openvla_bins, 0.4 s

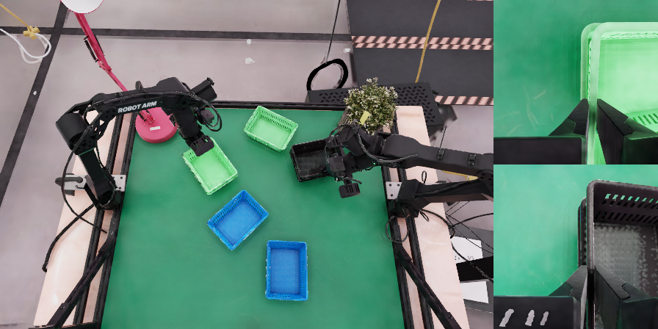R 237 24 977, -53 28 80, -21 -96 20, 6. L -161 -59 1029, 13 55 83, 56 65 -52, 5. Camera 1004, 0 -38 -92

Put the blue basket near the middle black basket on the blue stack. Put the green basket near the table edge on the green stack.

128 128 130 127 127 129 117 129 129 130 127 128 129 117
